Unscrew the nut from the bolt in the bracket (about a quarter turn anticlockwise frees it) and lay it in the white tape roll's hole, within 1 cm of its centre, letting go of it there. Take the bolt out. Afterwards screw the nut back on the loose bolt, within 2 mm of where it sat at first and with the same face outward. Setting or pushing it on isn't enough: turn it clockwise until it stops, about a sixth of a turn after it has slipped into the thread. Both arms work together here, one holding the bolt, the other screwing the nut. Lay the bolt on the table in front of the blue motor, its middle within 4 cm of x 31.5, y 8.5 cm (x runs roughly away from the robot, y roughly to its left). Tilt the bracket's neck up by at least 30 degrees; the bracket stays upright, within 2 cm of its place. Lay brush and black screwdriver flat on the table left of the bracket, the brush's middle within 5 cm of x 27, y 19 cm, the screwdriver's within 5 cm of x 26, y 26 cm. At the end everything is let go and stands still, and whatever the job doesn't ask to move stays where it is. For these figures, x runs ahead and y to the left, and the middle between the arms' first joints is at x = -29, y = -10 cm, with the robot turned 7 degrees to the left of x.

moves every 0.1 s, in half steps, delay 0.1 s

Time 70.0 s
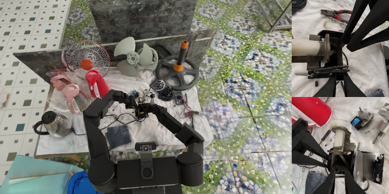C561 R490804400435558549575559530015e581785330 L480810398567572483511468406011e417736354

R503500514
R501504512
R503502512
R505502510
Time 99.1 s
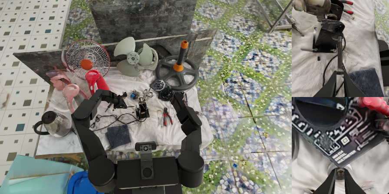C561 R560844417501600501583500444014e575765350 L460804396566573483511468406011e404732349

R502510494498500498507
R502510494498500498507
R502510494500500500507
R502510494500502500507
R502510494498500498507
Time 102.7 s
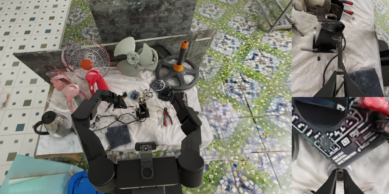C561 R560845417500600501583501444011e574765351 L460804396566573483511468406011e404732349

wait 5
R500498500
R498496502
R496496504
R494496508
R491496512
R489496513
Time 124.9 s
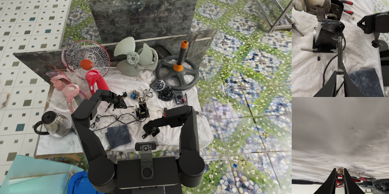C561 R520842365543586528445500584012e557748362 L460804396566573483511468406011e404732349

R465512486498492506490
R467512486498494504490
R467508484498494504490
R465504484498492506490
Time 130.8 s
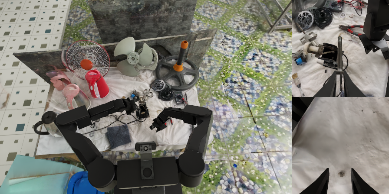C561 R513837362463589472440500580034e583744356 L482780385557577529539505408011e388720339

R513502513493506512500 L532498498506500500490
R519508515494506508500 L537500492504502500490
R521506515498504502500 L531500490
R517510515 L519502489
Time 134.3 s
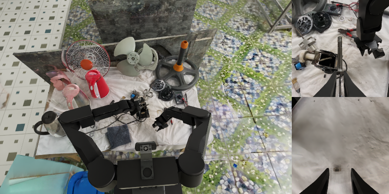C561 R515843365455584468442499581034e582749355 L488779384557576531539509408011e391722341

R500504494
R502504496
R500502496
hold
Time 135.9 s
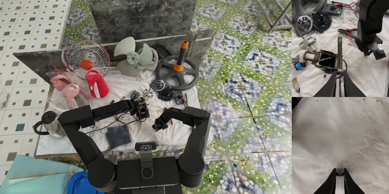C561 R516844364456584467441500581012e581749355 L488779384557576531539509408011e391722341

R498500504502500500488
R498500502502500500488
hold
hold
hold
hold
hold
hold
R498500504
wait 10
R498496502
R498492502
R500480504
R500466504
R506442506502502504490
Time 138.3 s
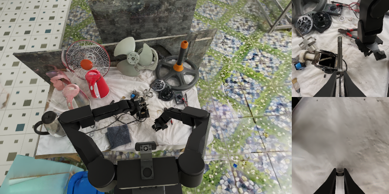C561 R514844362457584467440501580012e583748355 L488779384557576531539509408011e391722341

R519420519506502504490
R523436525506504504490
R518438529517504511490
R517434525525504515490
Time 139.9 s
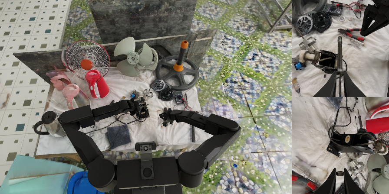C561 R522805381423557529463424553012e616739333 L488779384557576531539509408011e391722341

R520454529533506518490
R522458529531506516490
R520454533533506518490
R522458537533508518490
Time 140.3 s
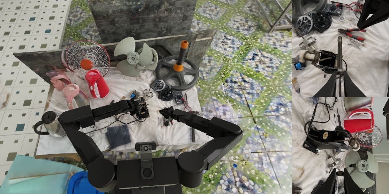C561 R521796386416535542477408532012e618741329 L488779384557576531539509408011e391722341

R524464539531508516490
R518464541531508514490 L502500500
R506462538533508516490 L508500504
R490460533533506518490e482542501 L514498507
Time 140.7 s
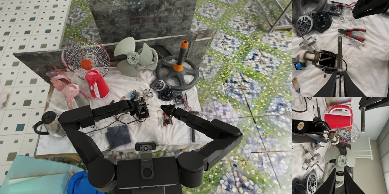C561 R523786392415509551493400506012e618746328 L488779384557576531539509408011e392722342

R475468525531504518490 L518498509
R473470522531506520490 L515500513
R485484517517504511490 L507500514
R485494511516504509490 L503500510
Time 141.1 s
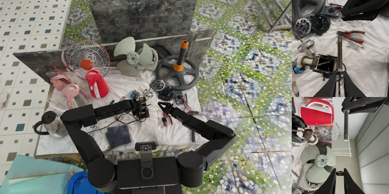C561 R517780394415488552505401487012e613754329 L492779384557576531537509408011e394722344

R488488507519506509490 L501500510
R478496505515504511490 L503500510
R486494503512502507490 L501500510
R495498510502504500490 L498500508
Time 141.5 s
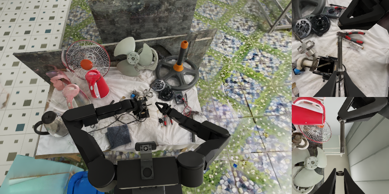C561 R512779394417477551512404476012e609759330 L493779385557576531537509408011e395722344

R498494508 L496500508
R492490504498502500490 L498500508
R486486497 L496500508
R486482497 L498500506
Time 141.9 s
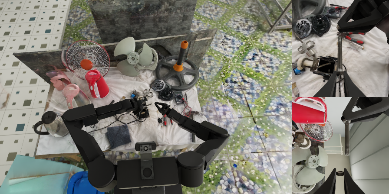C561 R512780394418479554510403477012e608760331 L493779386557576531538509408011e395722344

R486484497496500498490
R488488497490500495490
R492480496
R502478502
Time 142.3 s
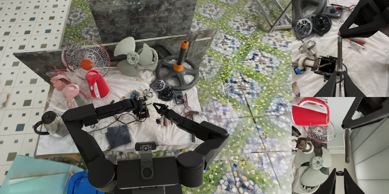C561 R509780393418482554509402482012e608760331 L493779386557576531538509408011e395722344

R508486506
R508488506
R508488506
R508488506
R508490504
R510494505
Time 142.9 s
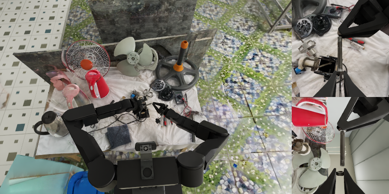C561 R509779393418482554509402481012e608759331 L493779386557576531538509408011e395722344

R508498502
R504498502
hold
hold
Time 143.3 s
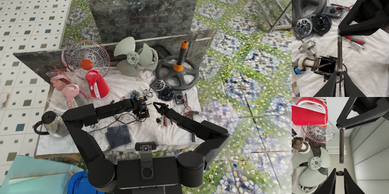C561 R510779394418482554509402481012e609759331 L493779386557576531539509408011e395722345

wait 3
L500502500
hold
L502504500
L504504500
L506504502
L506504500
L504504500
L502504500
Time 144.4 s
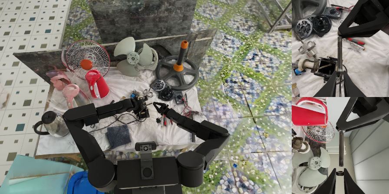C561 R510779394418482554509402481012e609759331 L494779386557576531538509408011e396722345

L500504500
L500504500
L500504498
L500504498
L500504498
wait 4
L502502500
hold
L504500502
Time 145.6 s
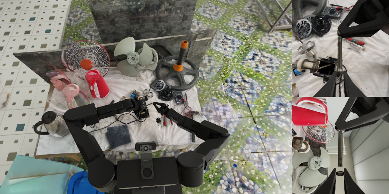C561 R510779394418482554509402481012e609759331 L494780386557576531538509408011e396722345

L504500502
L508500504
L510502505
L510500505
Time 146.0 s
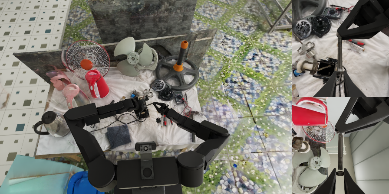C561 R510779394418483554509402481012e609759331 L496780387557576531538509408011e398723346

L510500505
L510500505
L510500505
R496498498492498498490 L508498502
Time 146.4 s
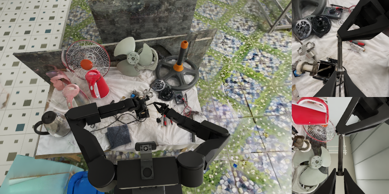C561 R510779394418483555508402482012e609758331 L496780387556577531539509408011e399723347

R496498498486498493490 L506498502
R496490494482498491490 L506496498
R496492492477498491490 L508496498
R496490492475498490490 L508496498
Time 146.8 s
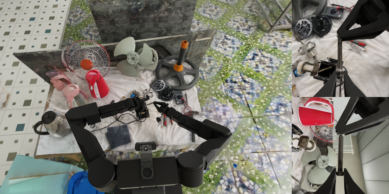C561 R510780395418497557502400496012e611754331 L496780388556577532539509408011e399723347

R496490492475498490490 L506496498
R494490492477498489490 L504496498
R492490492477498489490 L504496498
R492488492477496491490 L504498498
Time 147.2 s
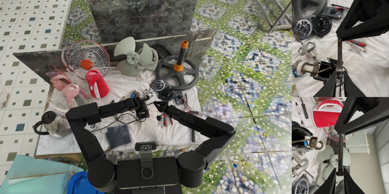C561 R511780395419515556493402517012e613747333 L497780388556577532539509408011e399723347

R492492492477496491490 L502498498
R492492492482496493490
R492492492486498495490
R492492492494498498490
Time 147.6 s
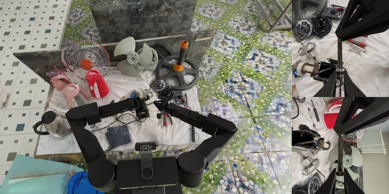C561 R511779395420529553487406532012e614742334 L497780388556577532539509408011e399723347

R492492492
R492494492
R492494492
R492494492
R492494492
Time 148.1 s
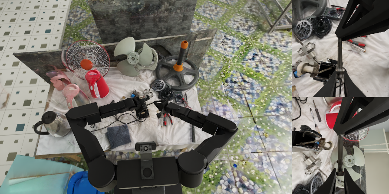C561 R511779395420529552487406532012e614741334 L497780388556576531539509408011e399723347

R492496494
R492496494
R494496496
R492496496
R494496496
R494496496
R494496496
R494496496
R494496496
R494496496
R494496496
R494496496508498504490 L500500500498498500490
R494496496514498507490 L500500500494498498490
R492504492521498513490 L500500500490500495490
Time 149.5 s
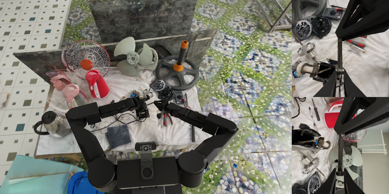C561 R511778395420525554487404526012e614743333 L497779388557576531540507408011e399723347

R492506494529498518490 L498502500488500495490
R490510495529498518490 L496506502486500495490
R488510499531500516490 L496506506486498495490
R486510505529500518490 L493508510486496495490
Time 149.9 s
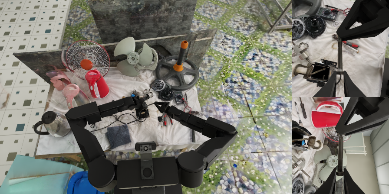C561 R512778393417502556497400500012e614749331 L498779386560577522538497408011e399723347

R486512505529500518490 L494510508484498495490
R488514505531500518490 L494512508484496495490
R488514507531500518490 L496512508486496495490
R488516507529500516490 L496514508486496495490
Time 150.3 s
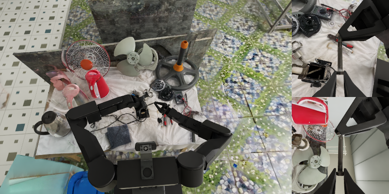C561 R512777393418478553509404475012e609758331 L498778386564576514537486408011e399723347

R488514507531502516490 L496512508484496495490
R488514507531502518490e450566499 L498512508484498495490
R487516509529502518490e444566501 L497514510486496495490
R490518507531502516490 L498516508488496495490
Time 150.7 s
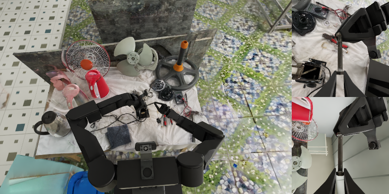C561 R511777393421457544520415452012e601768331 L497778386567574507536475410011e399724347

R488518505531502516490 L498516506490496497490
R487520509529502516490 L497514510494496500490
R487518509527502516490 L497514510
R485522509516504509490 L496516508
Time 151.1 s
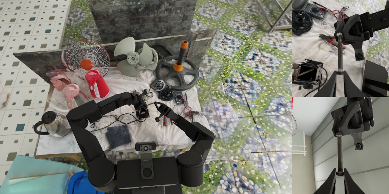C561 R511776393427438529529433432012e592775333 L498778386568573504535472411011e399725347

R489520509504504504490 L496516508
R492518502490502497490 L498516502
R492518502480502493490 L498514502
R498510494476500493490e537496476 L500512496
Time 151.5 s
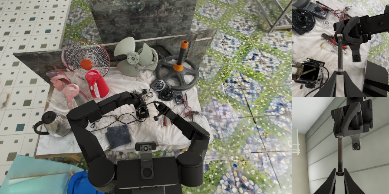C561 R510777396427440533527431433012e590777333 L497778389568573506538472412011e399726347

R501510488473498490490e546490475 L502512494
R501510488471498490490 L502512494
R501508488473498488490 L500510494
R501508490473498488490 L500506496
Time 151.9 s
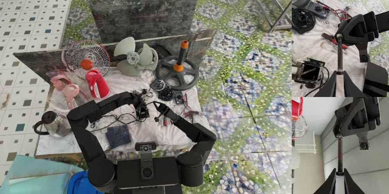C561 R510778395424451542522418447012e597774331 L497779388568573505538471412011e399726347

R500504492473498488490
R500500494475500488490
R500500494475500488490
R500500494473498488490
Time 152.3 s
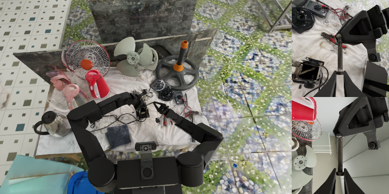C561 R510779395420469552514407467012e605767329 L497780388568573505538471412011e399726347

R500500494471498486490
R500500494469500484490
R502500494467500484490
R502500494465498486490
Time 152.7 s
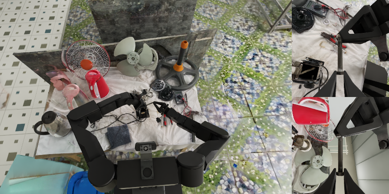C561 R510779395418491556504401490012e610758329 L497780388568574505538471412011e399726347

R502498496467498486490
R502498496467500484490
R502498498467500484490
R502498498467500484490
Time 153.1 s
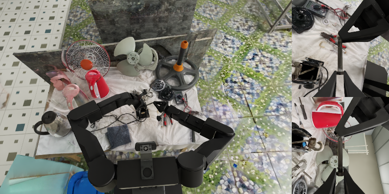C561 R510779394418515555493402517012e614750331 L497780387568573504537471412011e399726347

R502498500467500486490e504472508
R502498500467500486490e499476510
R502498500467500486490
R500498504471500486490 L500498502
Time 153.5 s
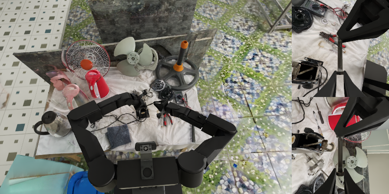C561 R511779393420538548482410541012e614743333 L498780387568573504536471412011e400726347

R498498506471502488490 L498498504
R497500510482502493490 L494498506
R499502514492500498490 L494500508
R501506510 L494502506
